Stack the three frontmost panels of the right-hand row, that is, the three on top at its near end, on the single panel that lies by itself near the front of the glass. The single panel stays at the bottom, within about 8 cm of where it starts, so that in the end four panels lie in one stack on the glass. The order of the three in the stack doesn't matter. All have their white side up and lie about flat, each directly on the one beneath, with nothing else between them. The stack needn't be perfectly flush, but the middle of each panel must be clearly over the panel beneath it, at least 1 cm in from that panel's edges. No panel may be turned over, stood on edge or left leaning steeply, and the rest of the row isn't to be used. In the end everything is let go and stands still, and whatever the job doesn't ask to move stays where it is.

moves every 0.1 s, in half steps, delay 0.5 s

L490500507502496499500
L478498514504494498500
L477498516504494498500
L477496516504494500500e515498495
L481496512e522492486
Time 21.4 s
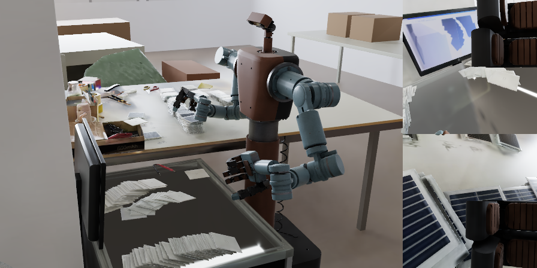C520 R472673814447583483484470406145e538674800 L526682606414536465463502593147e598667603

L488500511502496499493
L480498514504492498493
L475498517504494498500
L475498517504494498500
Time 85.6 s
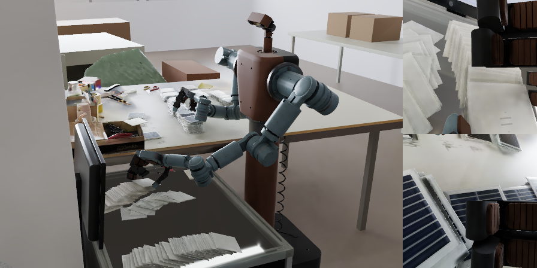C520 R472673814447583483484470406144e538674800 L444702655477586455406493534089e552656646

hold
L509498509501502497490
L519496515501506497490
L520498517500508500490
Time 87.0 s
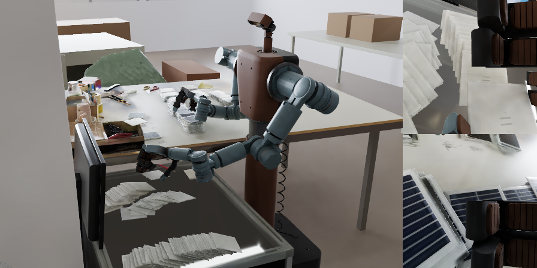C520 R472673814447583483484470406144e538674800 L453698662479590462409496542088e556661647

L522502513502506499490
L522502513501506497490
L523502515501508497490
L522500513502508499490
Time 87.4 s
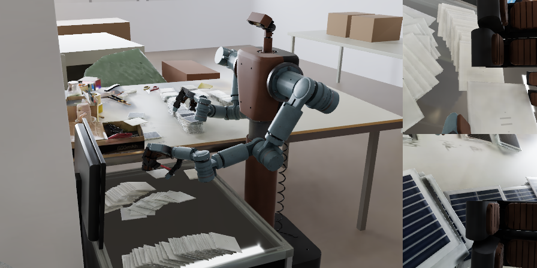C520 R472673814447583483484470406144e538674800 L458698665478591464412497547088e559663647

L522502513502506499490
L522502513501506497490
L520502512499506498490
L520502512500506500490
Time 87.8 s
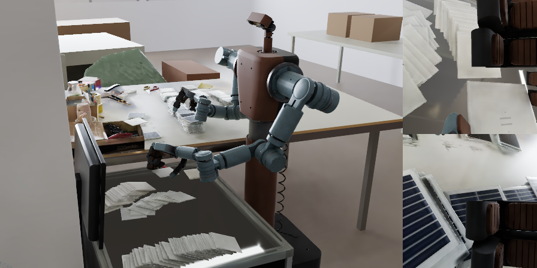C520 R472673814447583483484470406144e538674800 L463698668478591466414498551088e561665647

L522502513502506499490
L522502513502506499490
L522502513502508499490
L523504515501508497490
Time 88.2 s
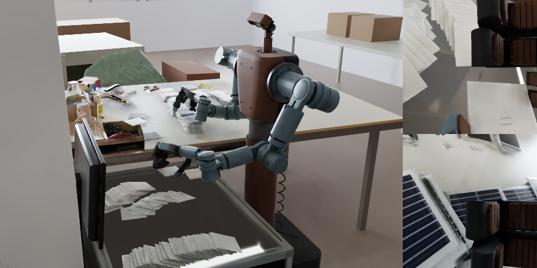C520 R472673814447583483484470406144e538674800 L467698671477592468417498555088e563666648

L522504513501506497490
L522502513502506499490
L520502512502506499490
L520504512501506497490
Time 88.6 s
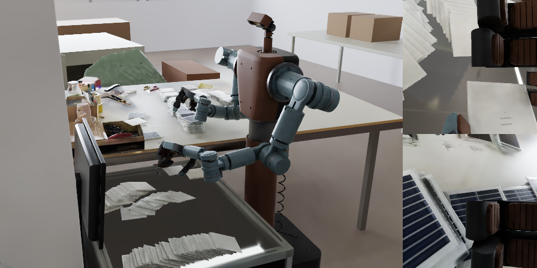C520 R472673814447583483484470406144e538674800 L472698674476592470419498559088e565668648

L522504513501506497490
L522504513502506499490
L520504512502506499490
L517504512501506497490
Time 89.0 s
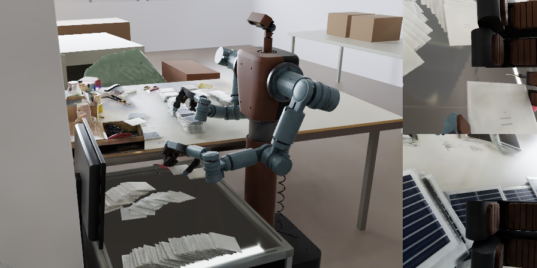C520 R472673814447583483484470406144e538674800 L478699677476593473423499564088e568670648

L516504510502506499490
L516504510502506499490
L513504509
L513502507500504500490
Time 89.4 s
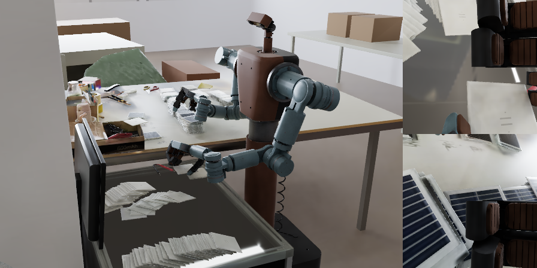C520 R472673814447583483484470406144e538674800 L482700680476594475426499567088e569671649

L513502507
L507502505502502499490
L507502505
L507502505
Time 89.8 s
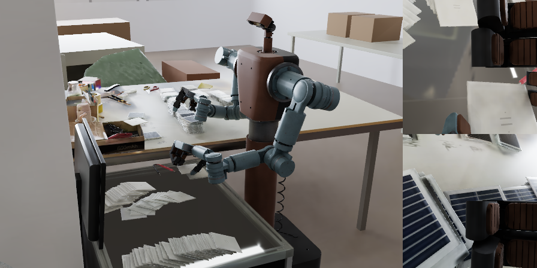C520 R472673814447583483484470406144e538674800 L485701682476594477428499570088e570671649

L507502505
L507502505
L504502504
L504502504
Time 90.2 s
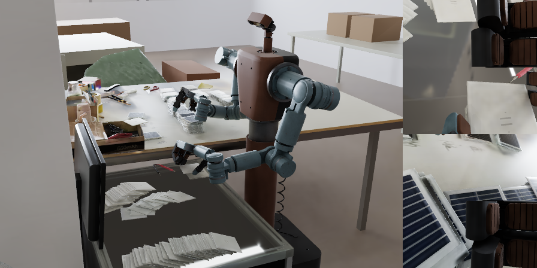C520 R472673814447583483484470406144e538674800 L487701683476594478430499571088e572672649

L504502504
L504502503
L504502503
L504502503
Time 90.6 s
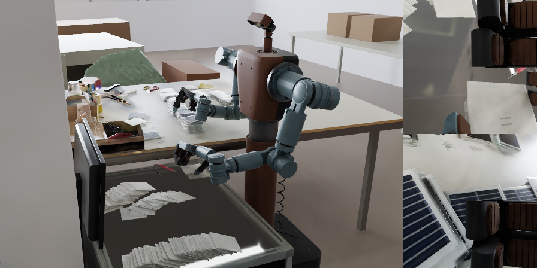C520 R472673814447583483484470406144e538674800 L489702684476595478430499572088e573673649

L504502503
L504500503
L504500503
L504502503
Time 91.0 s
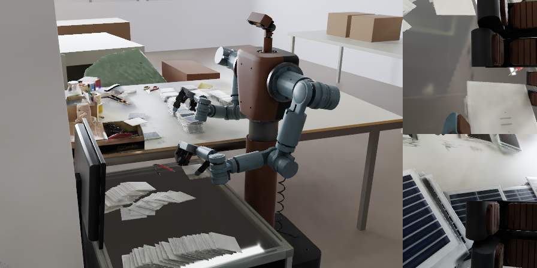C520 R472673814447583483484470406144e538674800 L490702685476595478430499572088e574673650

L504502503
L504502503
L504500503
L504500503
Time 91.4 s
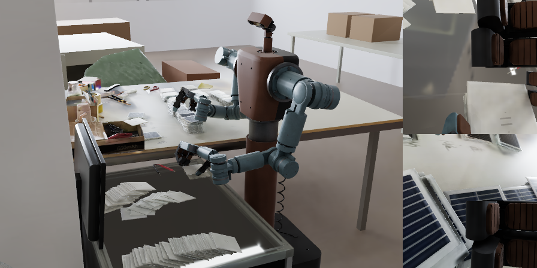C520 R472673814447583483484470406144e538674800 L491703685476595478430499572088e575674650

hold
hold
hold
hold
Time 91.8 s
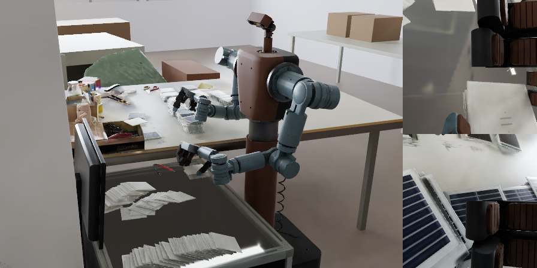C520 R472673814447583483484470406144e538674800 L492703686476595478430499572088e575674651

L500502500
L500504500
L500504500
L500504500
L500506500
L501506502
hold
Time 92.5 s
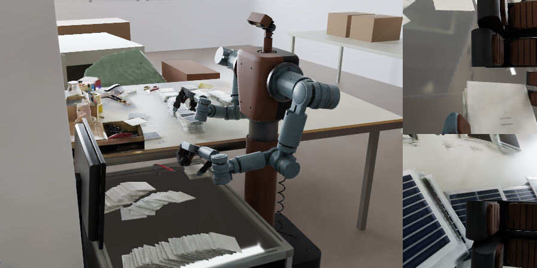C520 R472673814447583483484470406144e538674800 L492703686476594477430499572088e576674651

L500502500
L500504500
L500506500
L500504500
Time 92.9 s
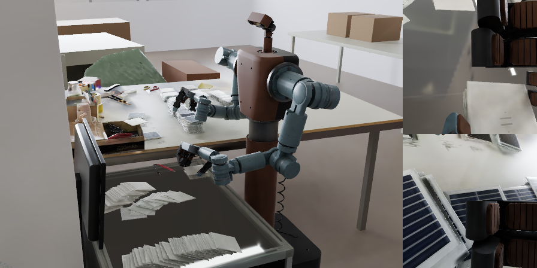C520 R472673814447583483484470406144e538674800 L492704686476594477430499572088e576674651

L500504500
L500504500
hold
L500504500
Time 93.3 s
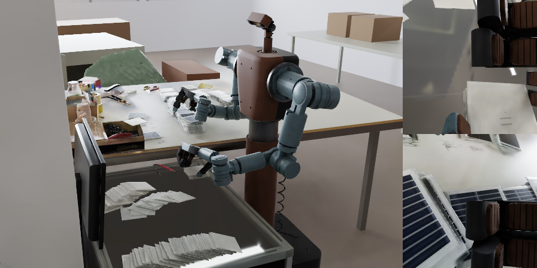C520 R472673814447583483484470406144e538674800 L492705686476594477430499572088e576674651

L500506500
L500504500
L500504500
hold
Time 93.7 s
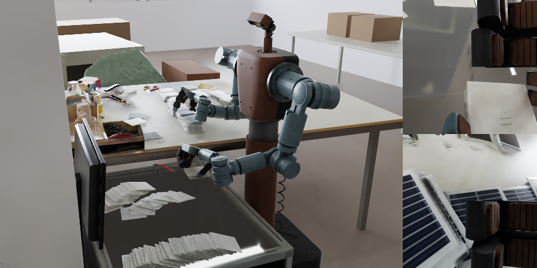C520 R472673814447583483484470406144e538674800 L492706686476594477430499572088e576674651

L500502500
L500504500
L500504500
L500500500
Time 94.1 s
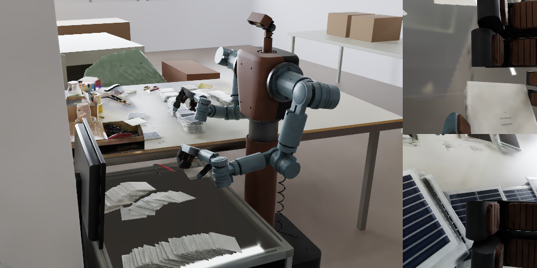C520 R472673814447583483484470406144e538674800 L492706686476594477430499572088e576674651

L500500500500500500504
L500500500500500500490
L502498499500500500493
hold
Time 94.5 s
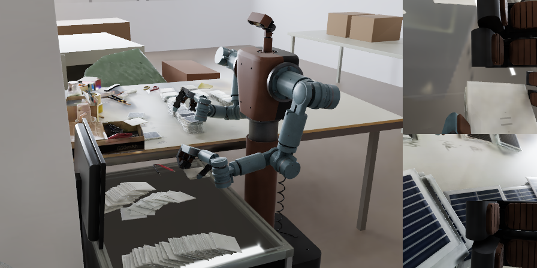C520 R472673814447583483484470406144e538674800 L492707686475594478430499572088e576674651

L500496500500500500514
L500494500500500500510
L500494500500500500515
L500494500500500500511
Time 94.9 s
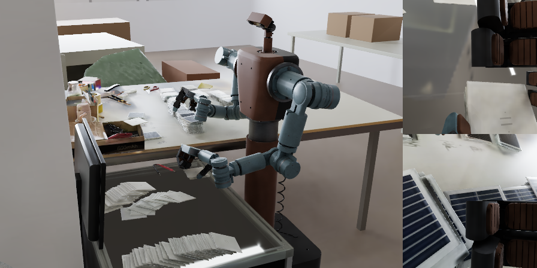C520 R472673814447583483484470406144e538674800 L492707686475594478430499572088e576674651

L500490500500500500514
L500486500500500500511
L501472497500500500512
L502458495500500500509
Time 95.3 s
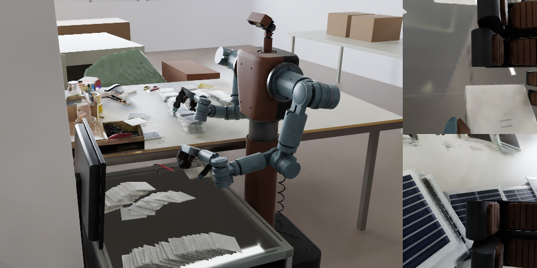C520 R472673814447583483484470406144e538674800 L492706686476595478430499571095e576674651

L507444479499500503511
L513434464499500503509
L520438443498500501511
L525442425498500501509
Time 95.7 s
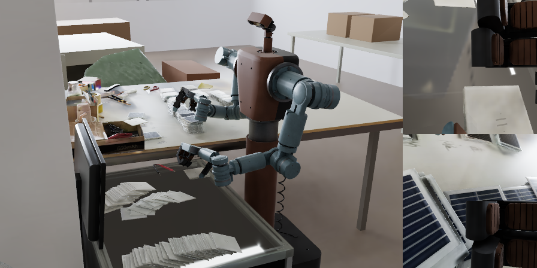C520 R472673814447583483484470406144e538674800 L492704686477595478430499571111e576674651

L517462444498500501508
L507482470498500501505
L506488477
L508486476
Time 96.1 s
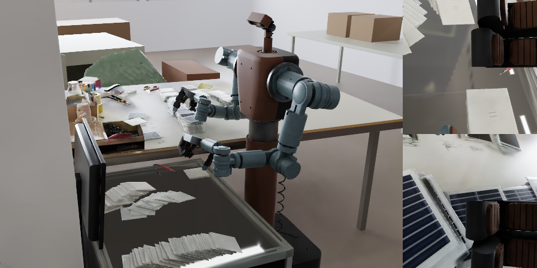C520 R472673814447583483484470406144e538674800 L495691681477595479430499572126e575674648

L509486478
L509488478
L508488476
L505490479
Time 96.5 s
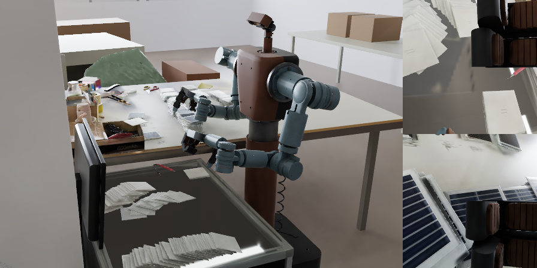C520 R472673814447583483484470406144e538674800 L499684671477595478430499572135e574673641

L515474459
L526458435
L519464445
L511472465
